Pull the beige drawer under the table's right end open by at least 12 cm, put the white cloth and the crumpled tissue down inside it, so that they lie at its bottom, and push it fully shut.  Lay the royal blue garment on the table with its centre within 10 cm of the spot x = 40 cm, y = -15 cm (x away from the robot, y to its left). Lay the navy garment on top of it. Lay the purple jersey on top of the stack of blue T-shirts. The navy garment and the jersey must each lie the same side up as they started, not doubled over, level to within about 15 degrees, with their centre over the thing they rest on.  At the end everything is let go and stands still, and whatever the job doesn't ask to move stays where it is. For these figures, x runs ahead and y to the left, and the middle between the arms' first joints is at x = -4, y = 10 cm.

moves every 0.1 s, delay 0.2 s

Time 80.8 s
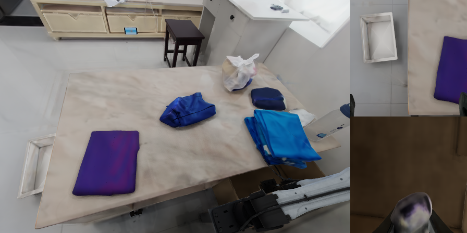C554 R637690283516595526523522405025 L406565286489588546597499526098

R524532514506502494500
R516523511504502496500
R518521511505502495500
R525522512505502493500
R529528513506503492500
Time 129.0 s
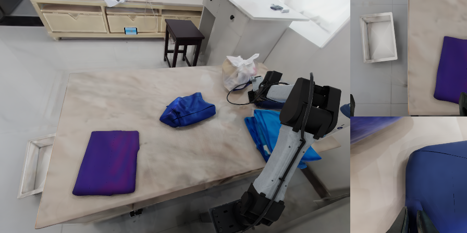C554 R636636397538569562589454498010 L406565286489588546597499526098

R490518495496500502491
R491515496497500502491
R493512497
R496510497
R497509497
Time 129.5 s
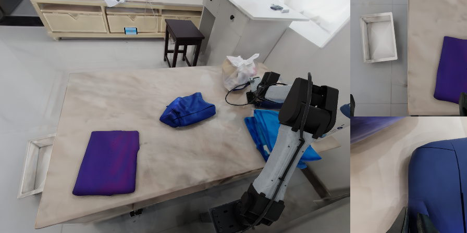C554 R635638397537570561589454498010 L406565286489588546597499526098

R498508497
R498507497
R499505498
R500504498
R500504498
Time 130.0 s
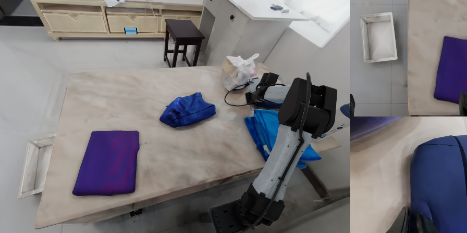C554 R634639397537570561589455498010 L406565286489588546597499526098

R500503498
R500503498
R500503498
R500503498
R500503498
R500503498
R500503499
R500502499
R500502499
R500502499
R500502499
R500502499
R500502499
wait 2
R504490501501500499491
R507477503504500498491
R512462505507500497491
R514449507509500495491
R518431509513500492491
R518431509513500492491
R522415510516500490491
R520416512516500490491
R518418513516501491491
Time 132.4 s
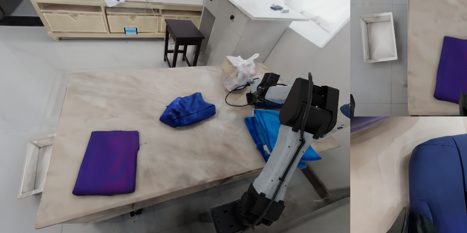C554 R635639395537571560589454499009 L406565286489588546597499526098

R515425513515501492491
R513431513514501493491
R517411513518501490491
R517411513518501490491
R515417512517501491491
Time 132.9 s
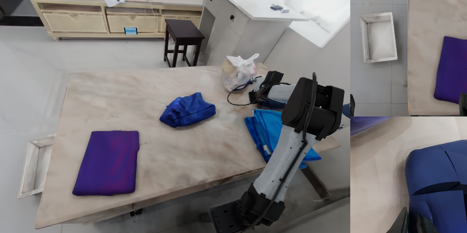C554 R636635395539569561588452499009 L406565286489588546597499526098

R516411511518501489491
R514422510516501490491
R513426510515501491491
R514410507518502489491
R513415507518502490491
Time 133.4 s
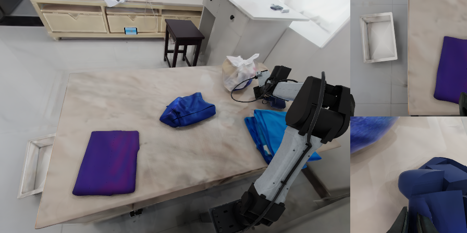C554 R639624396541563566585448496009 L406565286489588546597499526098

R512419507517502491491
R513409504518502489491
R512419503516502490491
R511424503515502491491
R509409501517502490491
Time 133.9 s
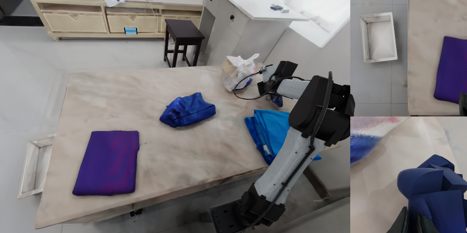C554 R640616397544557569583445493009 L406565286489588546597499526098

R508415501516501490491
R508419501515501491491
R508428501514502492491
R507413500516502491491
R507416500516502491491
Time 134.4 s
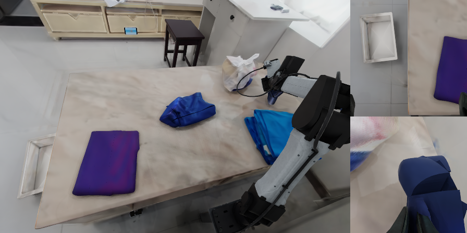C554 R641607397546552572581442490009 L406565286489588546597499526098

R507417500516502491491
R507422501515502492491
R507427501514502492491
R497408498512500493491
R497408498513500493491
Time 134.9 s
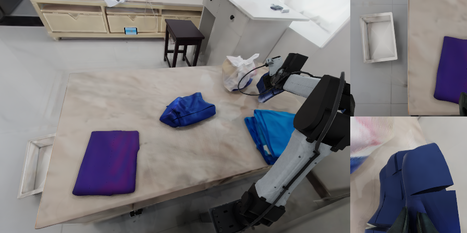C554 R641603397547550573580441489009 L406565286489588546597499526098

R498412501515500493491
R491408500512498494491
R491427499509498495491
R477418496508497495491
R480425497509497495491
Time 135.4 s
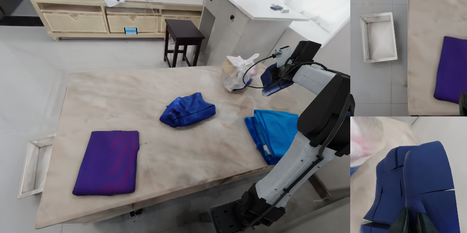C554 R641590395547549573579440489009 L406565286489588546597499526098

R485430500512498495491
R478421496511497495491
R467430490506496497492
R471433493509496496492
R468434493510496496492
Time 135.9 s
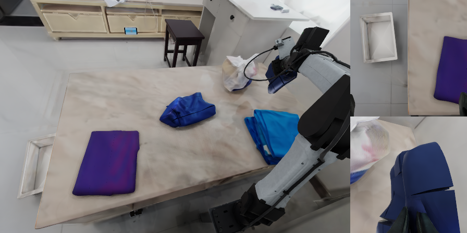C554 R634582394544553572580441495009 L406565286489588546597499526098

R466441489508496497492
R473448489507497497492
R468451489508496497492
R465456487507496498492
R457462484505496498492
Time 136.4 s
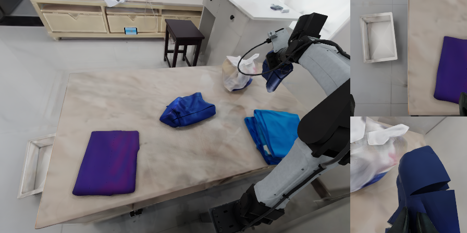C554 R621575392539556573580441502009 L406565286489588546597499526098

R466468485504497499492
R468475485503498500492
R467480484503498501492
R461481482502498501492
R468478485504498501492
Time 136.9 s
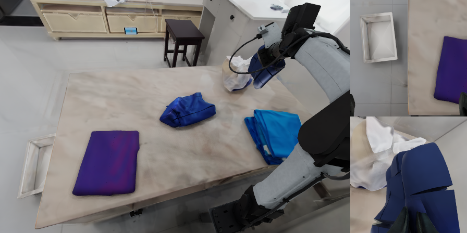C554 R607571389534557575580440510009 L406565286489588546597499526098

R470480485504498501492
R469486484503498501492
R463491482502498501492
R471488486503499501492
R475492486504499501492
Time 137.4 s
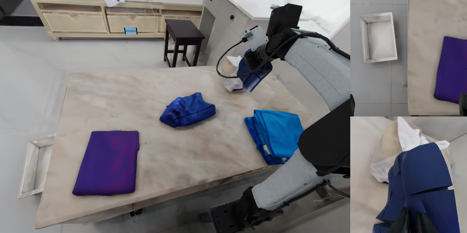C554 R593574385529562573579442518009 L406565286489588546597499526098

R476496486504499501492
R470500486503498502492
R476493490504499502492
R477494491505499502492
R477497491505499502492
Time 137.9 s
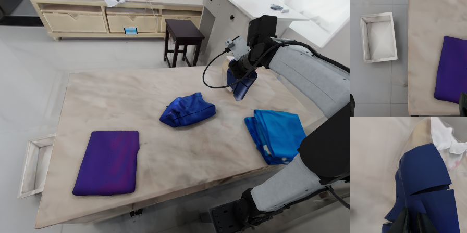C554 R580583380524568570578444528009 L406565286489588546597499526098

R472503489504498502492
R478498491504499502492
R479497491506501502492
R477498490507502502492
R480498490507502502492
